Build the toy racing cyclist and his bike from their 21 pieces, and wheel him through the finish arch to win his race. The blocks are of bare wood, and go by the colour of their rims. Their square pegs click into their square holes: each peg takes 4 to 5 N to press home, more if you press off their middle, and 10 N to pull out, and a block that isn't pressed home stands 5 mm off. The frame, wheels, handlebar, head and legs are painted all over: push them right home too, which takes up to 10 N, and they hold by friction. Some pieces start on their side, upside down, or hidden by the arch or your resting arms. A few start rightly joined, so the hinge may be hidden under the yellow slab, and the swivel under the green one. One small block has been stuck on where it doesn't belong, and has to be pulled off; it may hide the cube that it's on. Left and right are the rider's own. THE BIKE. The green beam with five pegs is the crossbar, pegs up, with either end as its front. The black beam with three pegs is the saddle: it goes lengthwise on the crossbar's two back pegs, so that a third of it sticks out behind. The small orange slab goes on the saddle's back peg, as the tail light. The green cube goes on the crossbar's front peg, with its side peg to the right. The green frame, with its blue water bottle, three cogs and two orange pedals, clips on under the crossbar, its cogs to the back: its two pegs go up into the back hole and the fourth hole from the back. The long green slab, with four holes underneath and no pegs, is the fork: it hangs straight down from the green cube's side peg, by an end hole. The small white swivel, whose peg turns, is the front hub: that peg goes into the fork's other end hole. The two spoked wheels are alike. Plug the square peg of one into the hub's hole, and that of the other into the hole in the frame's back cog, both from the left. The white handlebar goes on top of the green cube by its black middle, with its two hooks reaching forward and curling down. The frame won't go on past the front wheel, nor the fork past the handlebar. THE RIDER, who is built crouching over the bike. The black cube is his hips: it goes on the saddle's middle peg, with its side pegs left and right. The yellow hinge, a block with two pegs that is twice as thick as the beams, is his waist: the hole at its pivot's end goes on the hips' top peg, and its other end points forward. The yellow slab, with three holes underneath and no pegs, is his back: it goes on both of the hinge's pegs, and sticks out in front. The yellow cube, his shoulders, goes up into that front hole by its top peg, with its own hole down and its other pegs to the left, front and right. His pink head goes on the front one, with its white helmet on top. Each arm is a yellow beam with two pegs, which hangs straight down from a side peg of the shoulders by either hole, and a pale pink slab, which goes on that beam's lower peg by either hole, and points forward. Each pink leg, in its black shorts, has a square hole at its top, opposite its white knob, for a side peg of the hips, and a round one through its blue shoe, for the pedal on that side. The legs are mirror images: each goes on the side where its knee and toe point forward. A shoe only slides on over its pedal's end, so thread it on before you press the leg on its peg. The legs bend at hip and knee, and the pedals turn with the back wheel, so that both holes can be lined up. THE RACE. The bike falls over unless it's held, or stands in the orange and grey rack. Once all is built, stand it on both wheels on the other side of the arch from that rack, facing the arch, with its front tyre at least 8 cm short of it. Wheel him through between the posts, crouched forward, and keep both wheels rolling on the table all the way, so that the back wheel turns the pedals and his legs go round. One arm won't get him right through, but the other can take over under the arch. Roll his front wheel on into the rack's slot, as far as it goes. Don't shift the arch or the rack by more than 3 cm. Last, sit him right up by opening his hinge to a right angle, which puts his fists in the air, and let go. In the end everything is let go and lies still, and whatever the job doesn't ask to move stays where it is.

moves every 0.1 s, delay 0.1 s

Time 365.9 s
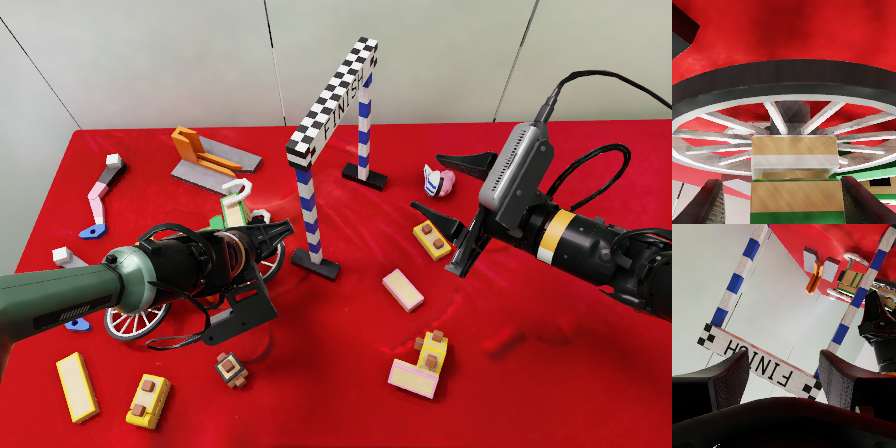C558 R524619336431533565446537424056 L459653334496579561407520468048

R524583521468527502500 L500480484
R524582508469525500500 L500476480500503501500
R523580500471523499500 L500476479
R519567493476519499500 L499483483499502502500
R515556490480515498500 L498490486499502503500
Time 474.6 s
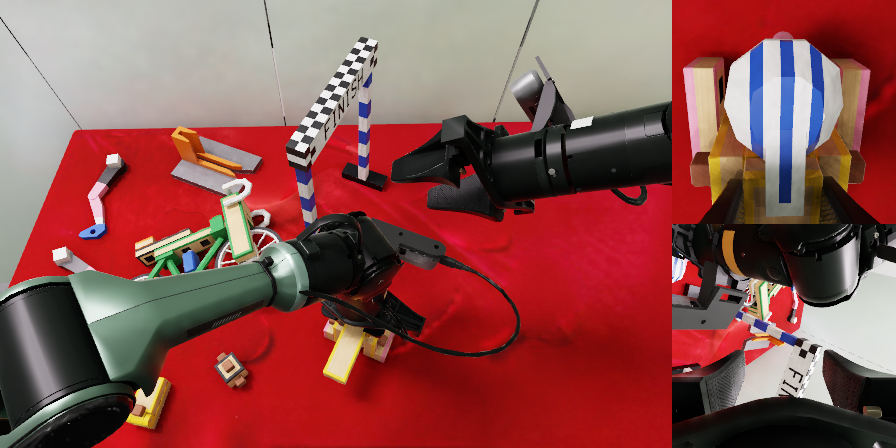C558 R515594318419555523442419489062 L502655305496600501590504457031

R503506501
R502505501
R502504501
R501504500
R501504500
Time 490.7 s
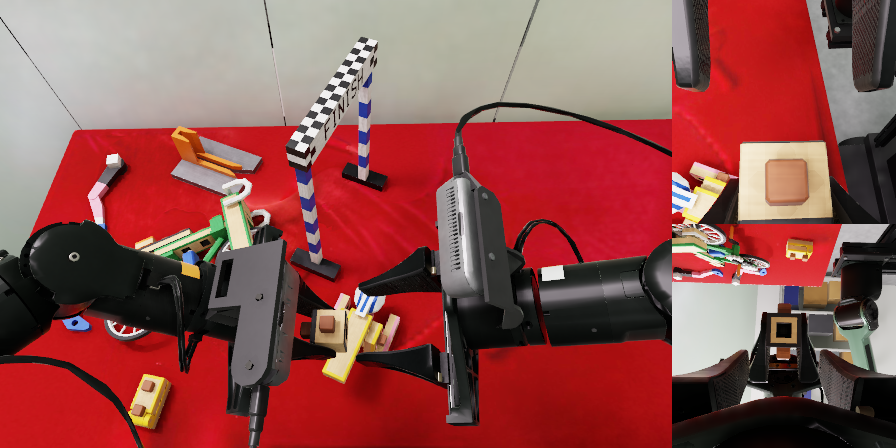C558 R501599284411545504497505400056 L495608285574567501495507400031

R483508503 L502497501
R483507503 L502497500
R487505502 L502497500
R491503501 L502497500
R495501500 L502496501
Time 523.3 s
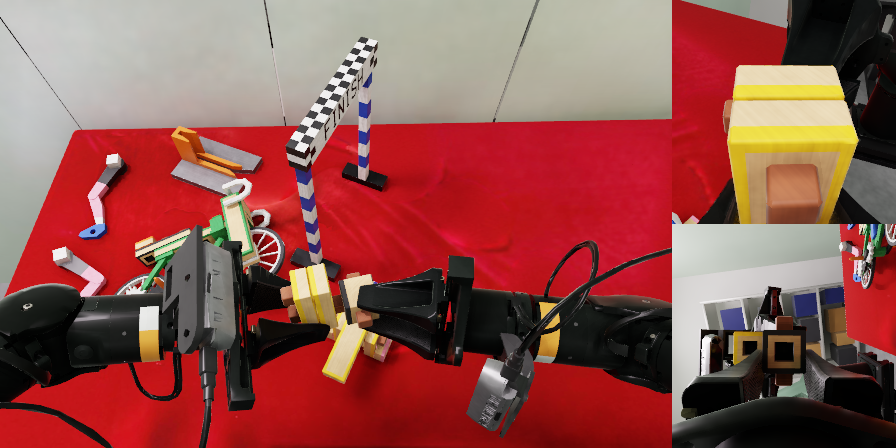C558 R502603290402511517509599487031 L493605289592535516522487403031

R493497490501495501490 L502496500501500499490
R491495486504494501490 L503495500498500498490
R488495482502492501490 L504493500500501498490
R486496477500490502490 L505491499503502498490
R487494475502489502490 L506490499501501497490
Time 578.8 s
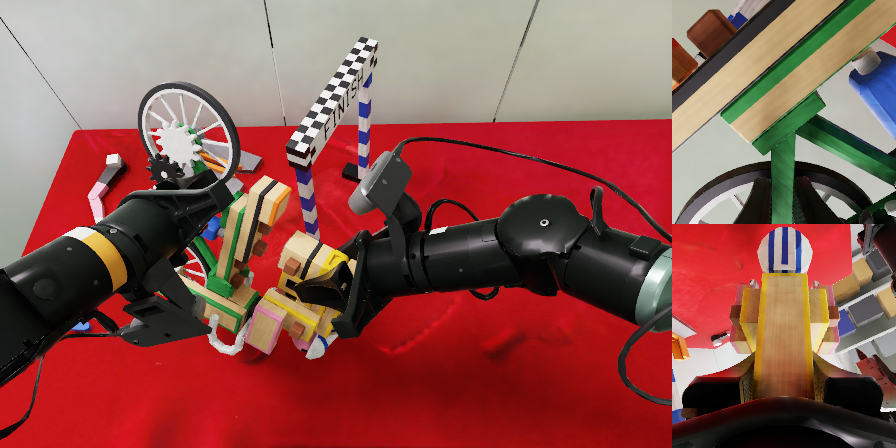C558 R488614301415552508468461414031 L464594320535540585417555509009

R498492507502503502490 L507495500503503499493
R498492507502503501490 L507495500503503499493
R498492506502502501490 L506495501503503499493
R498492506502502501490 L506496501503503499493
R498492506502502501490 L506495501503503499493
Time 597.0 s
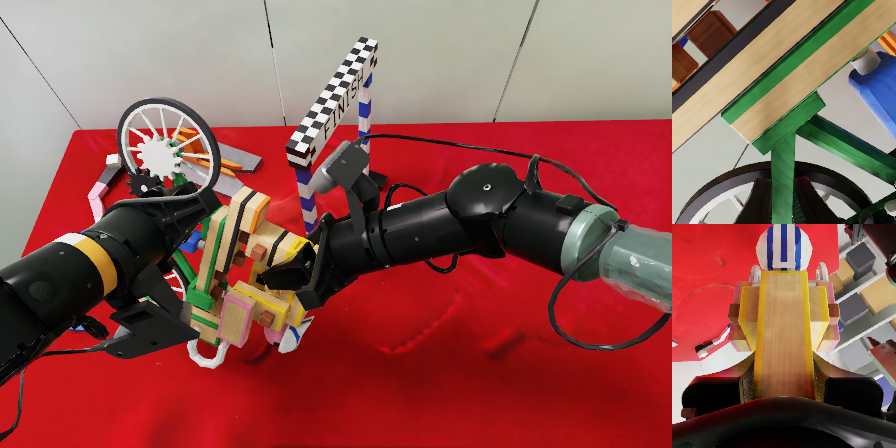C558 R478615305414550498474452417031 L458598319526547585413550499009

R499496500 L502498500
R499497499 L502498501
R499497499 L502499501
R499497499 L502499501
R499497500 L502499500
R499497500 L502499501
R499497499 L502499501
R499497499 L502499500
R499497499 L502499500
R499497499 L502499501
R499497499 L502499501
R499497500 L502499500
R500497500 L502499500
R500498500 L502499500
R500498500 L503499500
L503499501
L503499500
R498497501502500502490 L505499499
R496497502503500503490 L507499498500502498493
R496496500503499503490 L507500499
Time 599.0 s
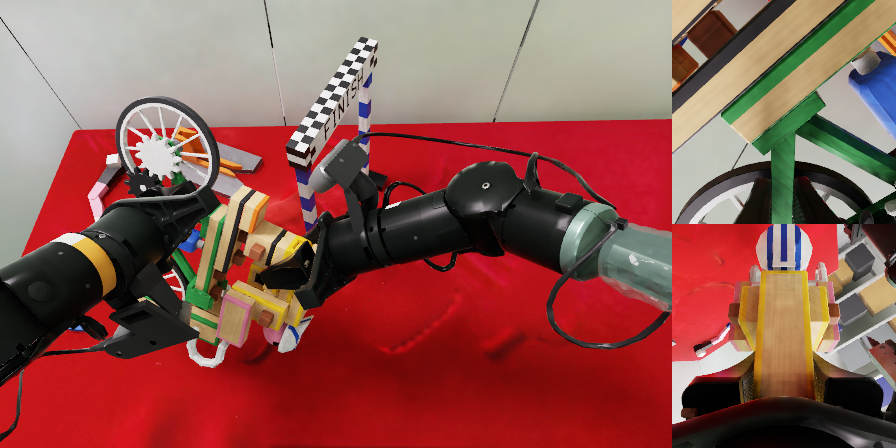C558 R478614305413550498475452416031 L458598319525546585413550498009

R496497496501499502490 L508501499
R496498493500498502490 L509499499500502497493
R495499490500497501490 L510497499500502496493
R496496492501497502490 L506503500499501498493
R496492492502497502490 L503508500498500501493
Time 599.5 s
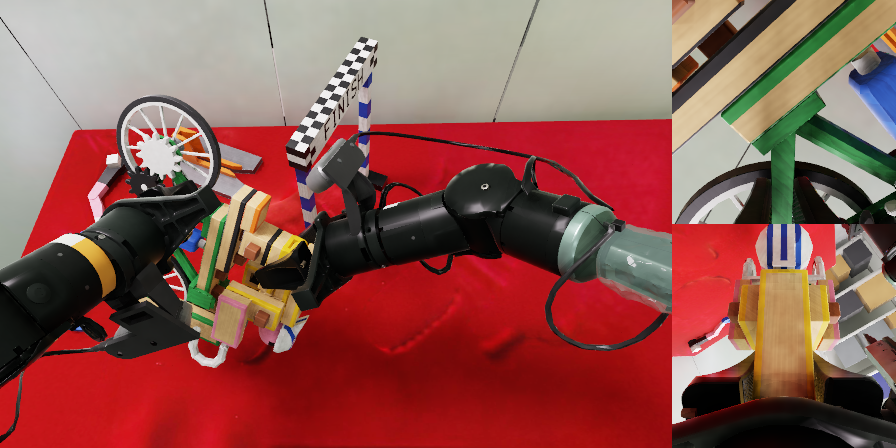C558 R477614305412548498476452416031 L458597318526546585414551499009

R496498488501496501490 L505502501499501498493
R496503485500495500490 L508495502501502496493
R496497486501495501490 L505502501500501499493
R495490488502495503490 L502509500498501502493
R498495496502498501490 L505506499498501500493
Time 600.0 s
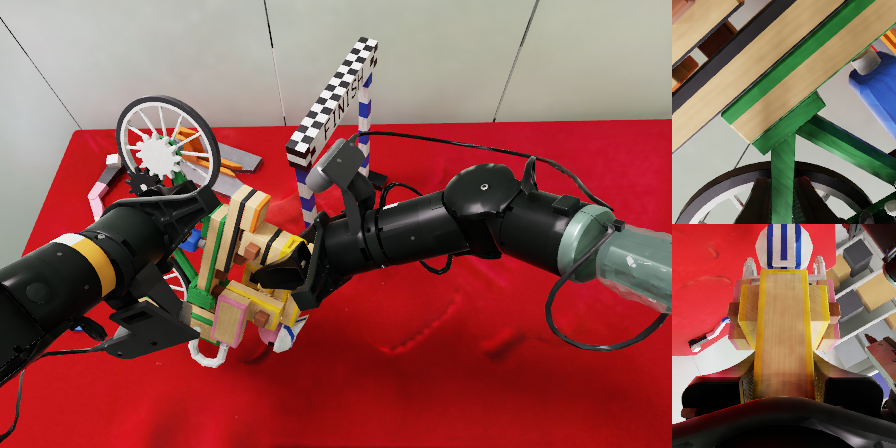C558 R477614305412548498476452415031 L458597318526546585414551499009

R500500504502501500490 L508503498499502498493
R499499503501501500490 L509501498499502498493
R499498501499501501490 L509500499500503498493
R500501500500501500490 L504501500500501499493
R502504500500500499490 L499502501500500501493
R502503500 L499502501
R501503500 L500502501
R501503500 L500502501
R501503500 L501502501
R501503500 L501502501
R501503500 L501502501
R501503500 L501502501
R501503500 L501502500
R501503500 L501502500
R501503500 L501502500
R501502500 L501502501
R501502500 L501502501
R501502500 L501502500
R501502500 L501502500
R501502500 L501502500
R501502500 L501502501
R501502500 L501502501
L501502500
L501502500
L501502501
R496493505504502501490 L513501496499503496493
R492485510507504501490 L524501492498506493493
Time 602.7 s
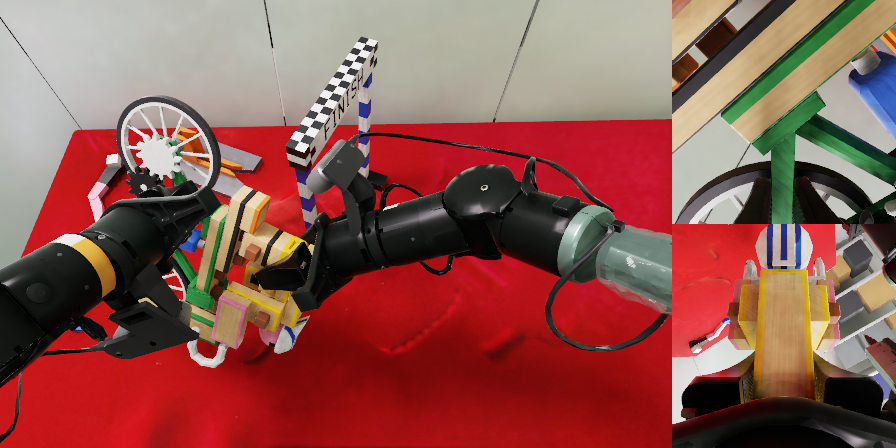C558 R477614305412548498476452415031 L458597318526546585414550500009

R489480512507505503490 L531500490498508490493
R485473514507505505490 L538499487497510487493
R485471514508504506490 L542498485497511486493
R484468515508504506490 L547497483497512484493
R486469517506506507490 L545498484497512485493
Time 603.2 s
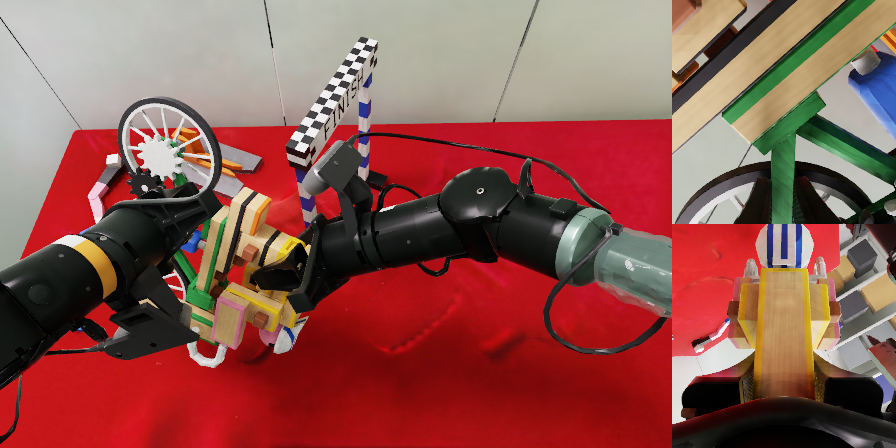C558 R476614305413549499474453415031 L458598318526546585413550500009

R487470518505507507490 L543499484496511485493
R486468517506506507490 L545498484495511482493
R485466516508505508490 L546497483495510480493
R485467513509503507490 L547497483496512482493
R484468510510501507490 L548496482497513484493
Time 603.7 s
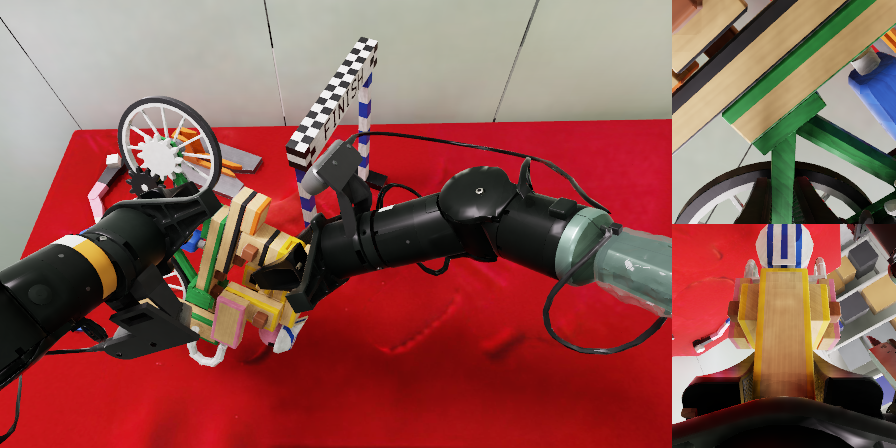C558 R476614305413550500474454415031 L458598318526546585413550500009

R484469511508502507490 L547497483498514486493
R485472512507503506490 L546498484499514488493
R489480510506502504490 L530499490499509491493
R494488507504501502490 L514500496498503494493
R497495503503500500490 L501501500499499498493
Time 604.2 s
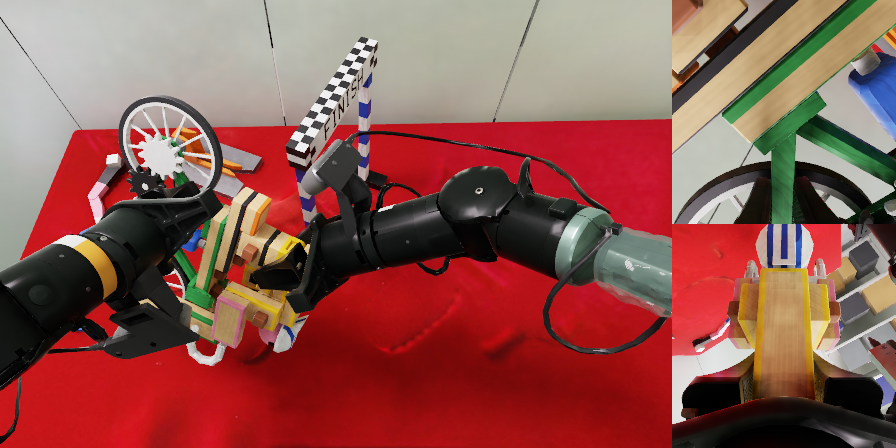C558 R476614305413550500474454415031 L458597318526546585413549501009

R501503499502499498490 L487502505499495503493
R501503499 L486502505499495503493
R501504499 L487502504499495503493
R500500502 L494502502499497501493
R498495503503499501490 L504501499499500499493
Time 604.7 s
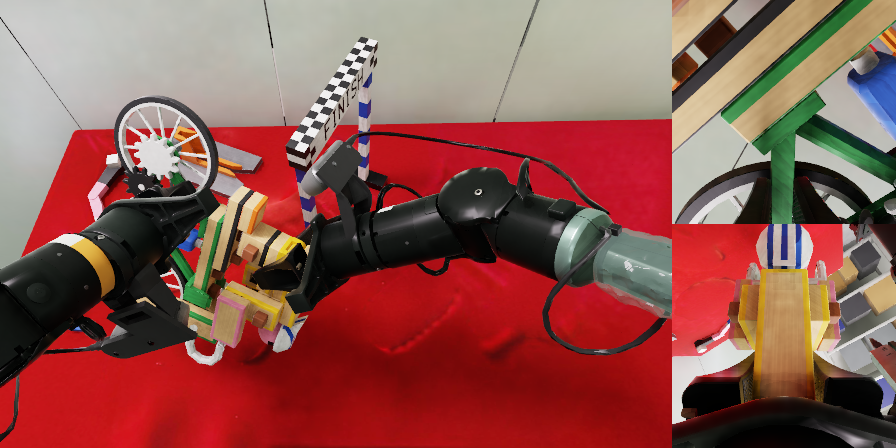C558 R476615305414550500473454415031 L457598319525546585413549499009

R498495503503500501490 L504500499
R498495503503499501490 L502500500
R498496503
R498496503
R498496503
R498495503
R498496503
R498496503
R498496503
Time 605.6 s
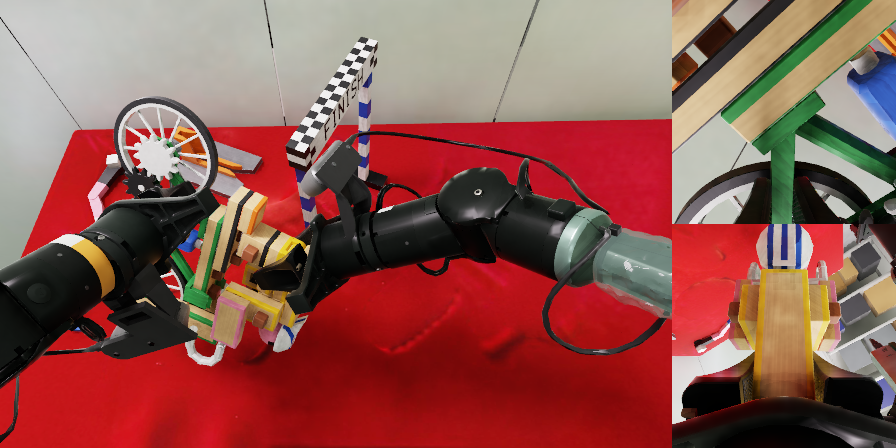C558 R476615305414551500473455415031 L457598318525546585413549499009

R498496503
R498496503
R498496502
R498496502
R499496502
R499496502 L502501500
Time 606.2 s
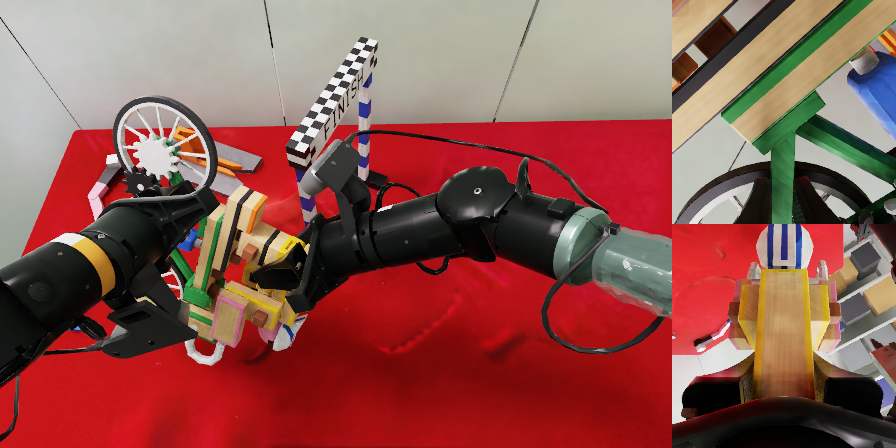C558 R476615306414550500474455415031 L457598319524547585413549498009

R499497501
R498497501
R498496501
R498496501
R499496501
R495490505503502502490 L512500496500504496493
R490484508503503504490 L523498493500507494493
R486477510504504505490 L532498489499510491493
R482470512505504507490 L542498485498512487493
R481467512505504508490 L546497483498514485493
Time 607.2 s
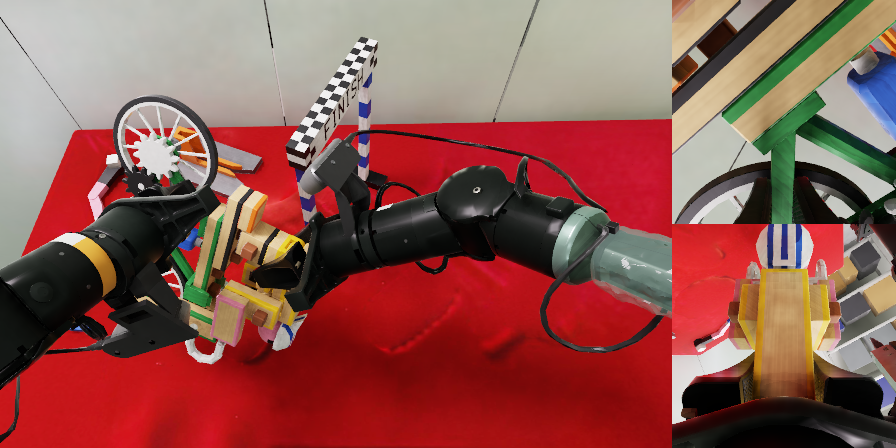C558 R476614306413550500473454415031 L457598319524546585413548499009

R481464513507504508490 L551495480498515483493
R483465515505506508490 L548495480498514483493
R484467517503508508490 L546496481498513484493
R484464516504507509490 L548495480497513481493
R483462514506506509490 L550494479495512478493
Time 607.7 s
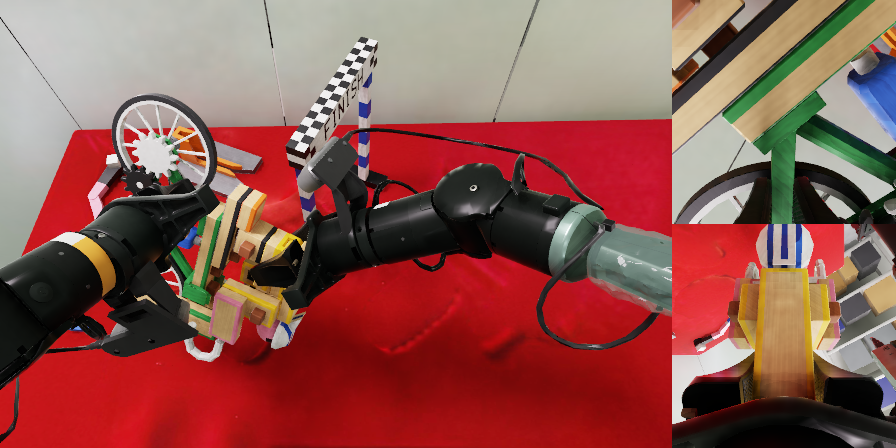C558 R475614306414550500473455415031 L457597319524546586412548498009

R482463510508503509490 L552494478497514480493
R481465506509501508490 L553494478498517483493
R482467507507502508490 L551495479499517486493
R483470508505503507490 L550496480500518489493
R488479506503503505490 L532497487500511491493
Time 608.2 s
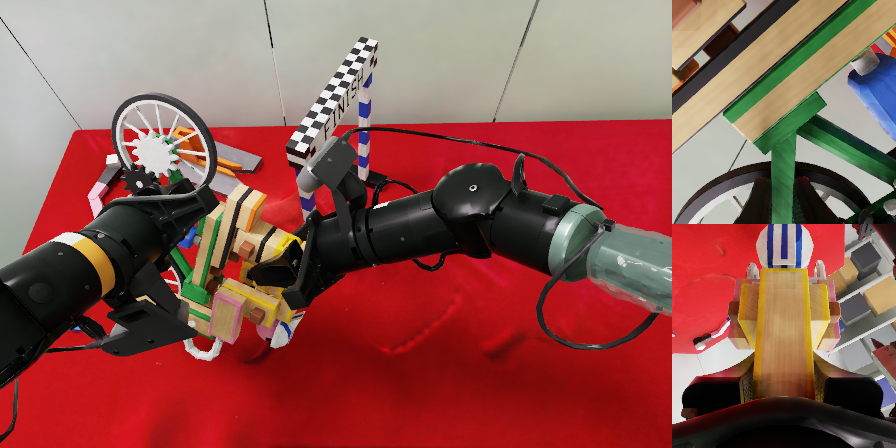C558 R475614306414550500474456414031 L457597319524545586412548499009

R493489504502502503490 L514498494499504494493
R497497501501501500490 L499498499500499498493
R501506497499500498490 L484499504500495504493
R502506497 L483501504500495504493
R502507496 L482501504500495505493
R500503498 L491501502499497502493
R498499500500501500490 L497501500499499500493
L497501500
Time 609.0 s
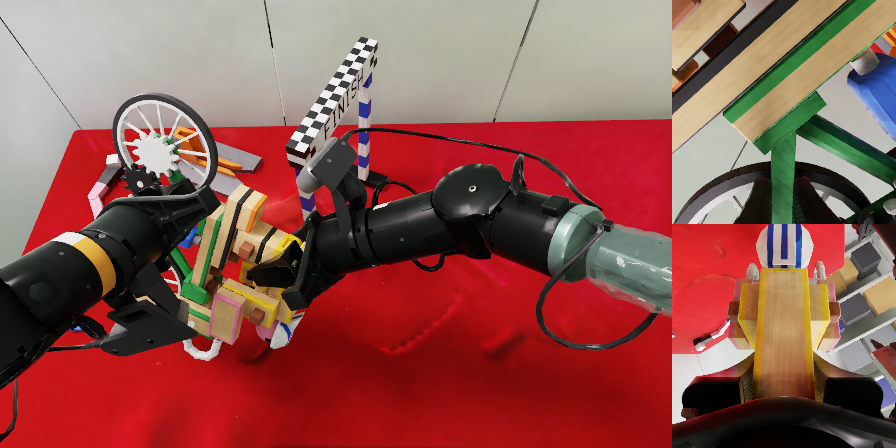C558 R475614306414550500474455414031 L457597319524546586412547499009

L496501501
L495501501
L495500501
L495500501
L495500501
L495500501
L496500501
L496500501
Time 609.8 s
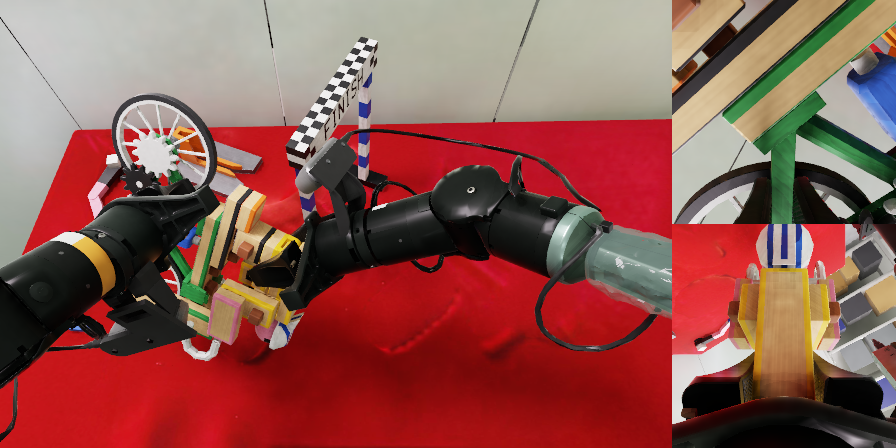C558 R475615306414551501473455415031 L457597319524546586412547499009

R496491504504501503490 L510501496499503497493
R493483508507502507490 L524501492499507494493
R489476511507503508490 L533501488498510491493
R485469513507504509490 L542501484497512487493
R485465513507504509490 L546501481496513485493
R484462514507504509490 L551500478496515483493
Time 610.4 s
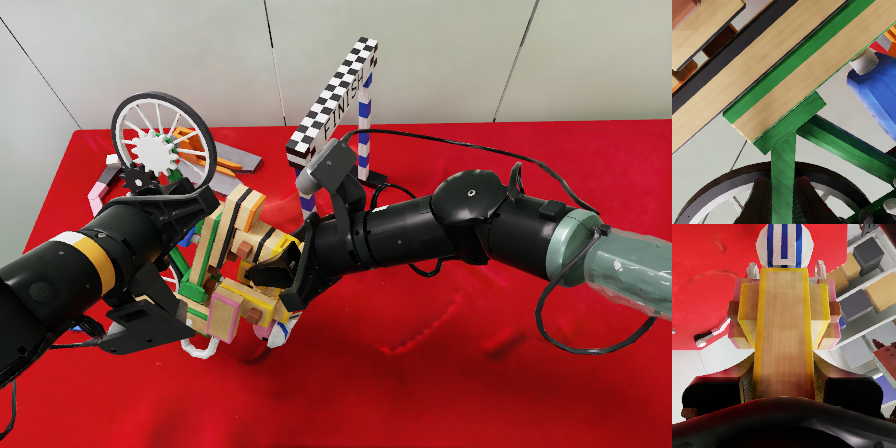C558 R474615307413549502473456414031 L457597319524545586411546500009

R485463516505505509490 L549500479496514483493
R487465518503507509490 L547501480496513484493
R486462517505506510490 L549500479495512481493
R485459515507504510490 L550499478494512478493
R484460511509502510490 L552499478495514480493
R483462507510500509490 L554499477496517483493
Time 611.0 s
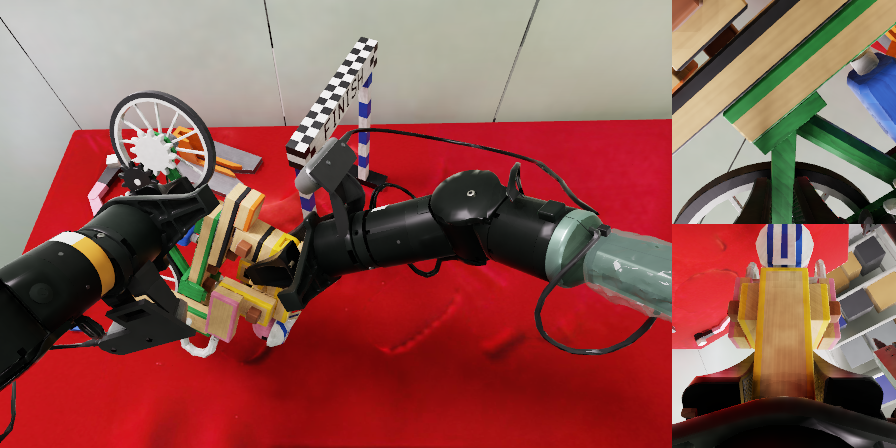C558 R474614307413549503473457414031 L457597319523545586411546500009

R484465509508501508490 L552501478497517486493
R485468510506503508490 L551503479498518489493
R490478508504502506490 L533502487498511491493
R495488506503501503490 L515501494498504494493
R500497503501500501490 L500500498499499498493
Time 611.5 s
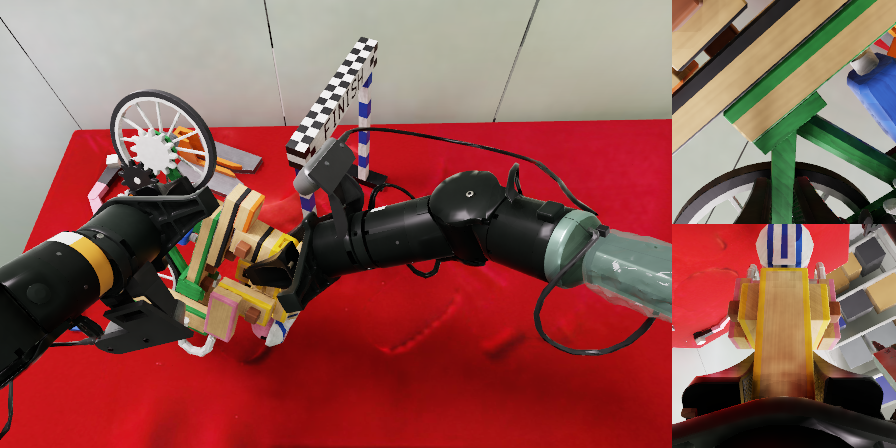C558 R474614307413549503473458413031 L457596319524545586411545501009

R504507500500500498490 L484499503500495502493
R504508500 L484501503500495503493
R504508500499500498490 L484502504499495504493
R502504501500500499490 L492503501499497502493
R500500502500500500490 L499503499499499500493
R501500502 L498503500
R501500502 L497503500
R501500503 L497503500
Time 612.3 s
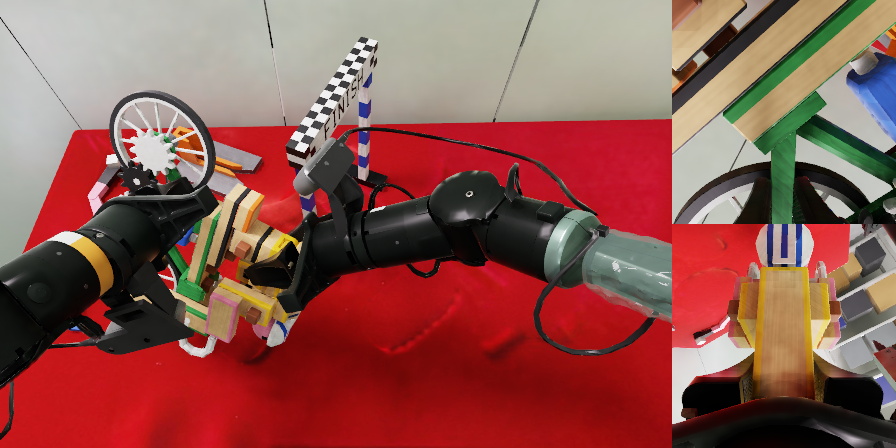C558 R474615307413549503473458413031 L456597319523545586411545500009

R501500503 L497503500
R501501503 L497503500
R501501503 L497503500
R501501503 L497502500
R501501503 L497502500
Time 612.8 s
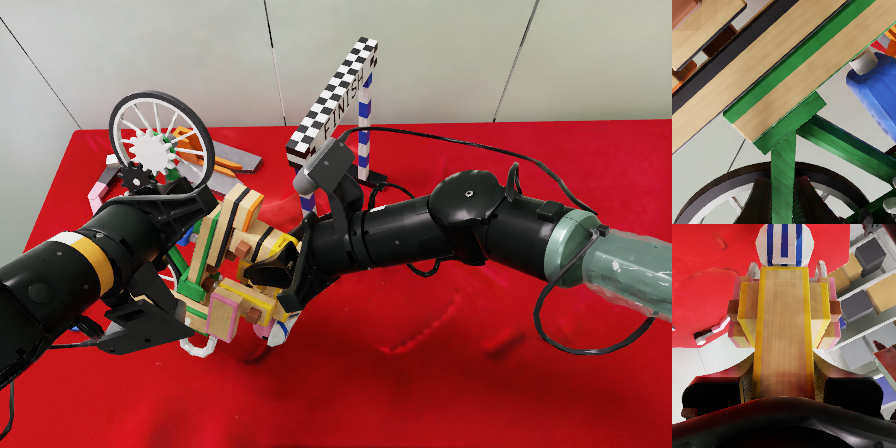C558 R474614307413549503473458413031 L456597319523545586411546500009

R501501503 L498502500
R501501503 L498502500
R501500503 L498502500
R501500502 L498502500
R501500502 L498501500
R501500502 L498501500
R501500502 L498502500
R501500502 L498501500
R501500502 L498501500
L498501500
L498501500
R500499500 L498501500
R500498498499500501490 L497501500500500502493
R499495497499500502490 L500502499500502502493
R498492496498499503490 L503502499500503502493
R496488498499500504490 L509502497500504500493
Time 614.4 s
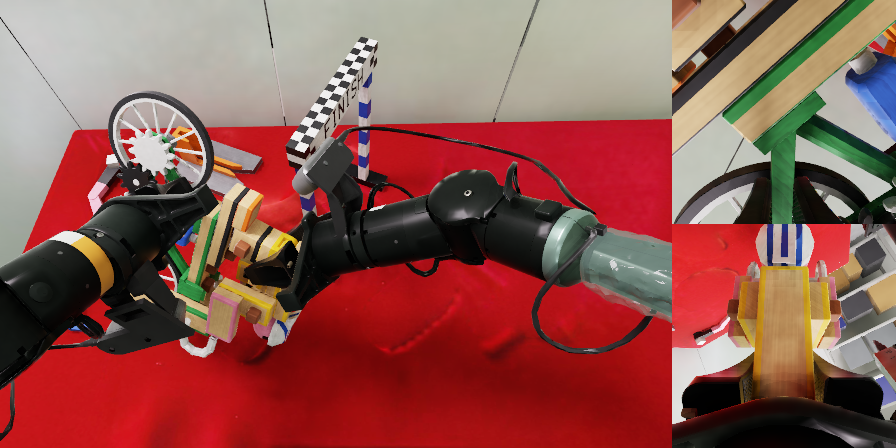C558 R474615307413549503474458413031 L456597319523545586411546499009

R495484499500500505490 L514503495500506498493
R493480500500501506490 L520503493499507496493
R492476501500501507490 L526503491499509495493
R491475501500501507490 L528503490499509494493
R490473501501501507490 L530503488498510493493
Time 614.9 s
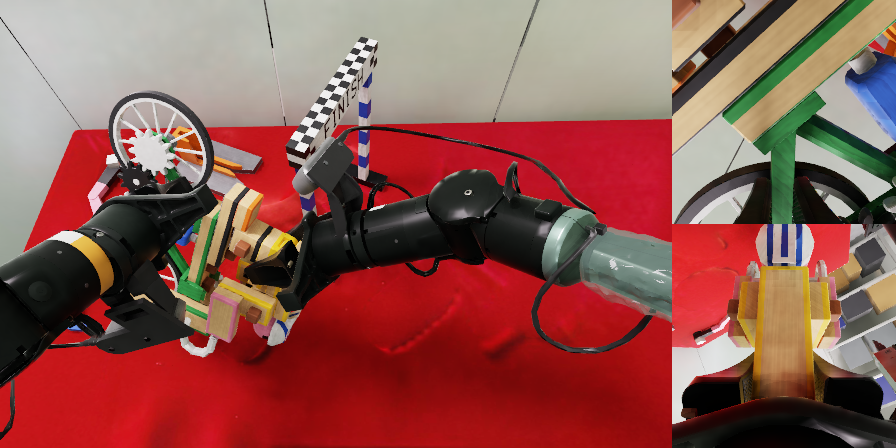C558 R474615307413549503474458413031 L456597319523545586411546499009

R490473501501501507490 L530503488498510493493
R490473501501501507490 L529502489499510493493
R490473501501501507490 L529502489499510493493
R490474501501501507490 L529502489499510493493
R490474501501501507490 L529503489499510493493
R490474501501501507490 L529503489498510493493
R490474501501501507490 L529503489498510493493
R490474501501501507490 L529503489499510494493
R490473501501501507490 L529502489499510493493
R490473501501501507490 L529502489499509493493
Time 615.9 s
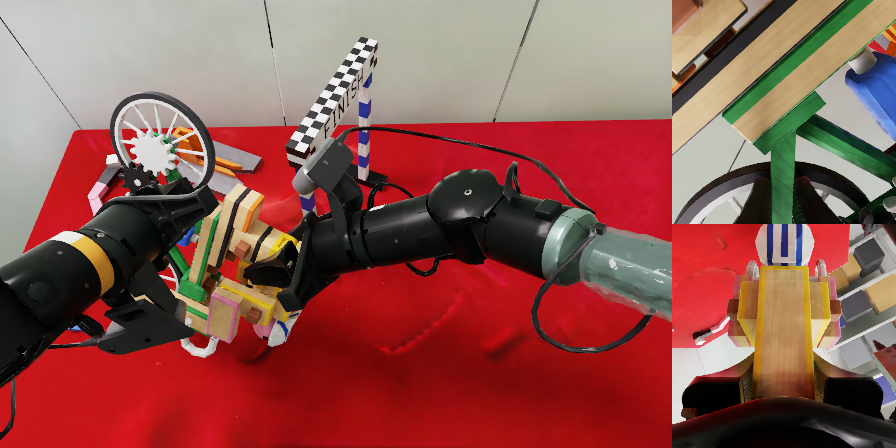C558 R474615307413549502474458413031 L456597319523545586411546500009

R490474500500501507490 L530499489499510492493
R490475499499501507490 L532496489500510490493
R489475498498501508490 L533494489500510490493
R489474497498500508490 L534493489500511489493
R489474496498500508490 L534493489500511488493
R488473496498500508490 L534492489501511488493
R489474497498501508490 L534493489501511489493
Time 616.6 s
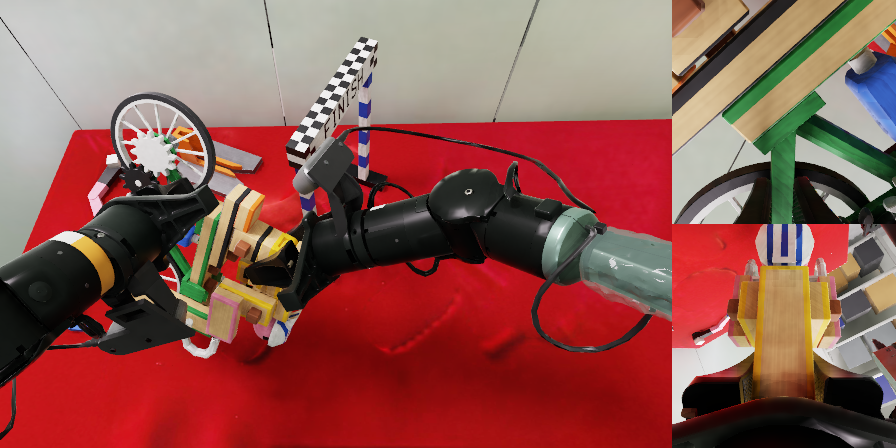C558 R474615307413549502474457413031 L457597319524546586411547500009

R489474497499501507490 L533493489501511490493
R489474497499501507490 L533493489501511490493
R489474497498501508490 L533493489501511490493
R489474497498501508490 L533493489501511490493
R489474497499501507490 L533493489501511490493
R489475497499501507490 L533493489501511490493
R489474497498501508490 L533493489501511490493
R489474497498501508490 L533493489501511490493
R489474497499501507490 L533493489501511490493
R490475498499501507490 L533493489501511490493
R490475499499501507490 L533493488501511490493
R489474498500500507490 L536492488501512490493
R488472497500499508490 L538491487502513489493
R488471496501499508490 L540491486502514488493
R487470495501499508490 L542490485502514488493
R487470495500499508490 L540491486501513488493
R487471496500500508490 L539492486500512487493
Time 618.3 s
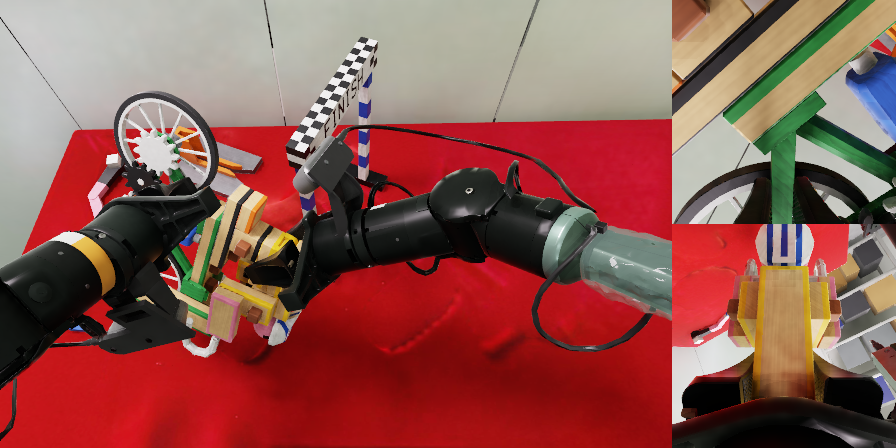C558 R474614307413549502475458413031 L457597319525545586411546501009

R488472496499500508490 L537492487501512488493
R488473497499500508490 L535492488501511489493
R488473497499500508490 L535492487500511488493
R488473497499501508490 L535493487500511488493
R488473497499501508490 L535493488500511489493
R488473497499501508490 L535493488500511489493
R488473497499501508490 L535493488500511489493
R488473497499501508490 L535493487501511489493
R488473497499501508490 L535493488501511489493
R488473497499501508490 L535493488500511488493
R488474496498501507490 L535493487500511488493
R488474496498501507490 L535493487500511489493
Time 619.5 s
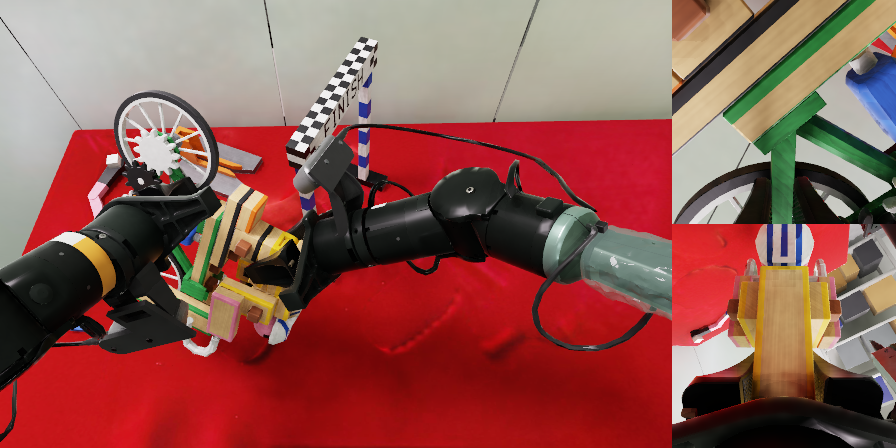C558 R474614307413548502475459412031 L457597319525545586411546502009

R491479497499501506490 L527495490500509491493
R493484498500500504490 L519496493500506494493
R495489498500500503490 L513497495500504496493
R498493499500500502490 L507499497500502498493
R499496500 L502499499500501500493
R500499500500500500490 L498500500500499501493
R502501499 L494500502501498503493
R503504498499500499490 L489499503501497504493
R503505498 L488499503501497504493
R503505497 L488499503501497504493
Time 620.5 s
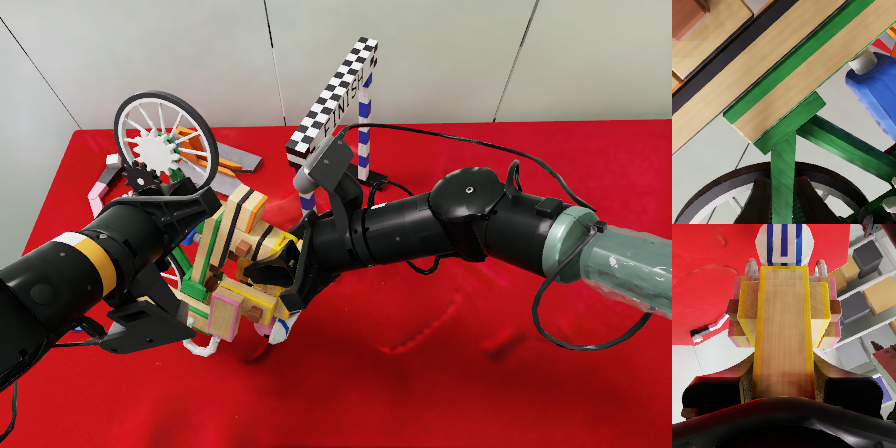C558 R474614307413548502476459412031 L457597319524545586411546501009

R503505497 L488499502501497504493
R503505496 L489499502501497504493
R503505496 L489499502501497504493
R503505496 L489499502501497504493
R503505496 L489499502501497504493
R503505496 L489499502500497504493
R503505496 L489499502500497504493
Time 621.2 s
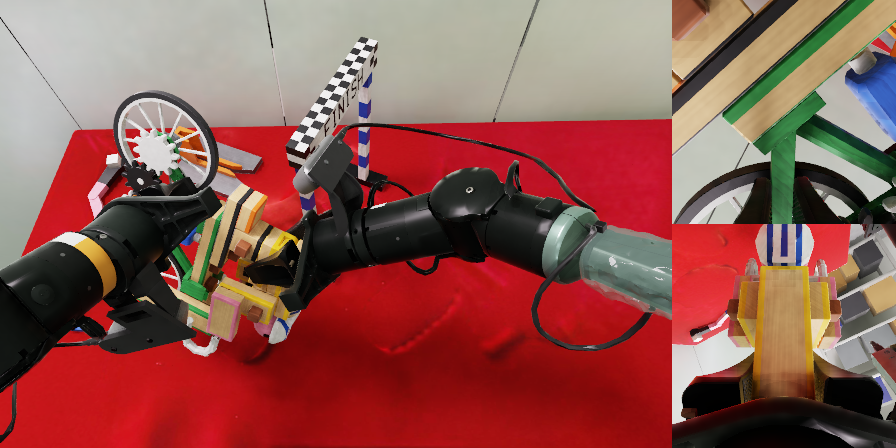C558 R474614307412548502476459412031 L457597319524545586411545501009

R503505496 L489499503501497504493
R502504496 L488499503501497504493
R502504496 L488498503501497504493
R502504496 L489498502501497504493
R503504497 L488498502501497504493
R503504497 L488498503501497504493
R502504497 L489498503501497504493
R502504497 L488498503501497504493
R502504497 L488498503501497504493
R502504497 L489498503501497504493
R502504497 L489498503501497504493
R502503497 L488498503501497503493
R502503497 L488497503501497503493
R502503497 L488497503501497503493
R502502497 L488497503501497504493
R502502498 L488497503502497504493
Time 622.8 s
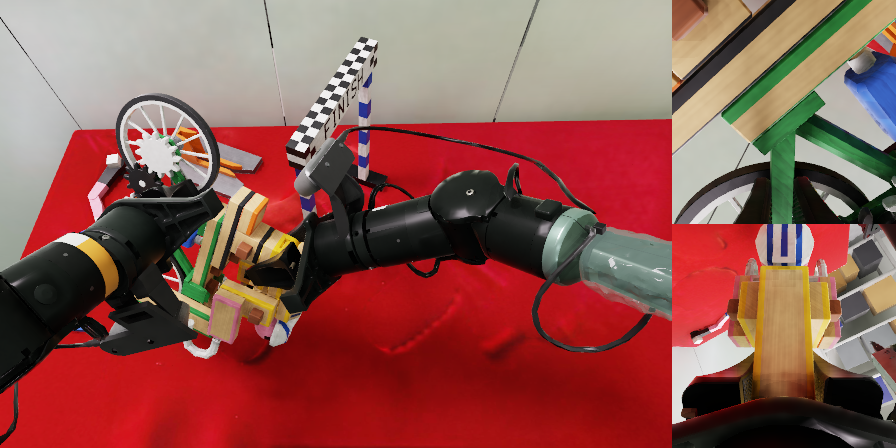C558 R474615307412548502475459412031 L457598319524546586411545501009

R502502498 L488496503502497504493
R502502498 L488496503502497503493
R501501499 L493497502501498502493
R500500500 L499499500500499501493
L498498500
L496498501
L496497502
L496497502
L496497502
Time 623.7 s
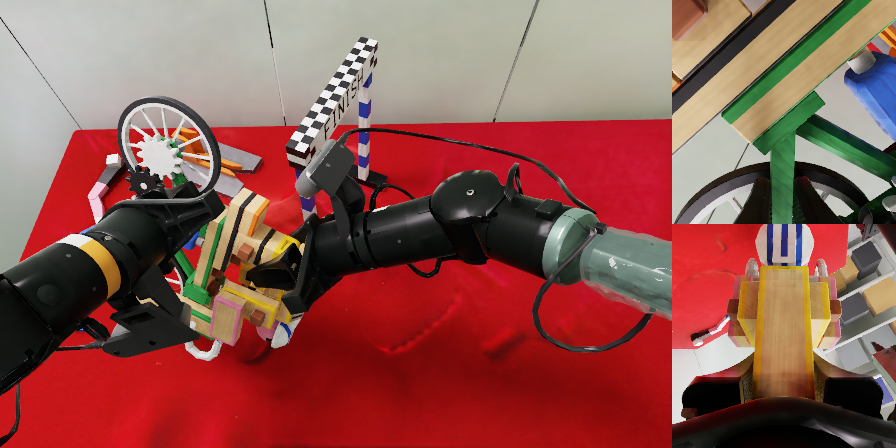C558 R474616307413549501475458413031 L458598319524546585411546500009

L496496502
R499498501 L496496502
L496496502
L496496501
L496496501
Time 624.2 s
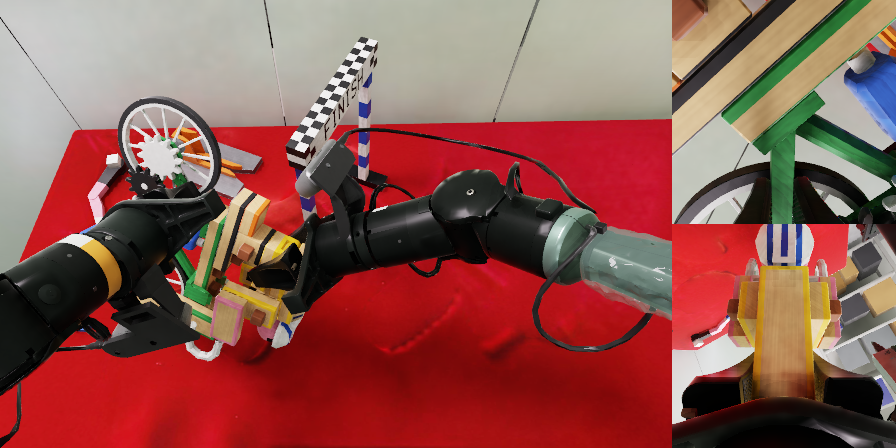C558 R475616307413549501475458413031 L458598319524547585411546500009

R500498501 L496496502
L496496502
L496496502
L496496501502500501518
L496496501502500501518
L497496501502500501512
R498493499498501503490 L496498501
R498492499498502503490 L496498501
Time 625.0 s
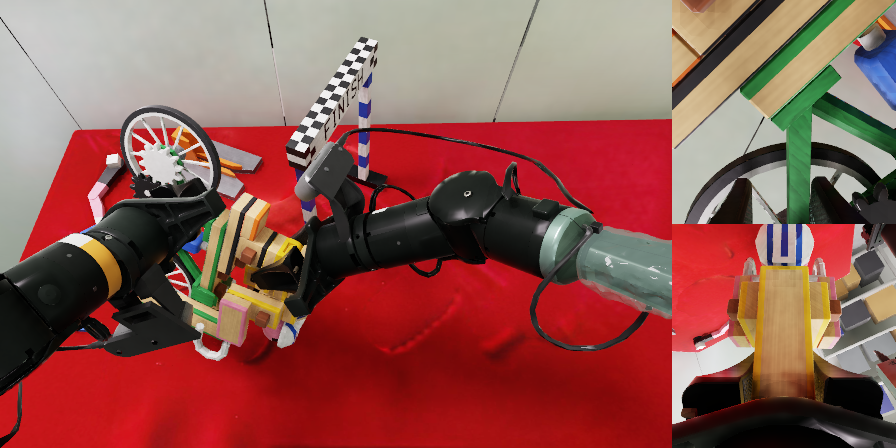C558 R475618307414551501475461411031 L458598319524546585412547500025

R498493499498501503490 L496498501
R498492500499501503490 L495496497
R498492500499501503490 L494495494501500503500
R498493499499501503490 L490490486501499503500
R499493500498501502490 L488487478501499503500
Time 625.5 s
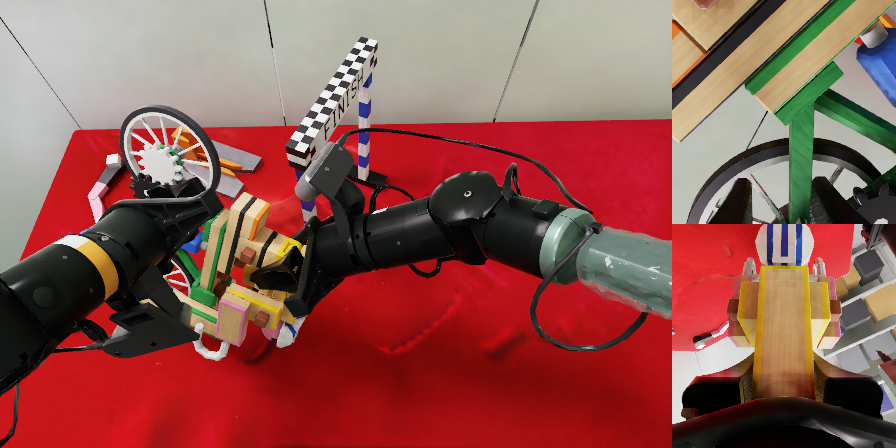C558 R475617307414551501475460412031 L458597318525545586412547501025

R503491498497502502490 L481487475500499503500
R508489496496502501490 L474488475500498504500
R522486489493503499490 L469492479499498504500
R534482484490503497490 L467497482498498504500
R545481479488504495490 L472501490496496502500
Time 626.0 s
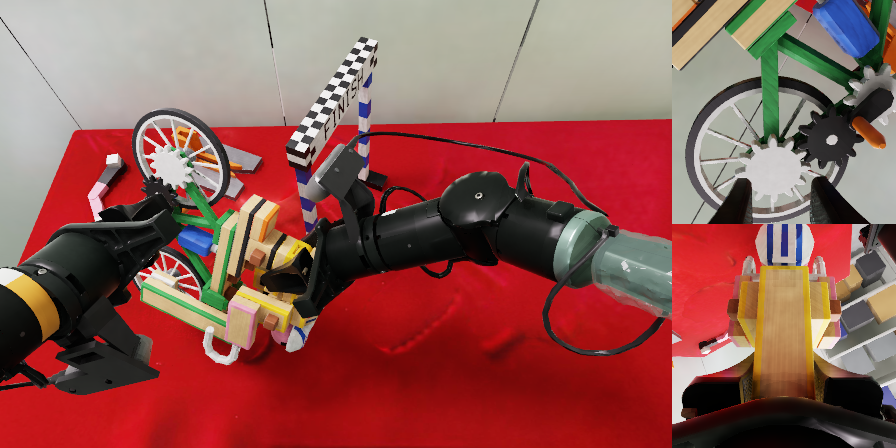C558 R479617306415553501472458414031 L452590308525544586413549500025

R551483475488505492490 L476505497494493499500
R552481473491506491490 L481509508490486494500
R552478473495507490490 L485513515487481490500
R552475475499509489490 L485519523484474486519
R553473477503511489490 L483524528482470483519
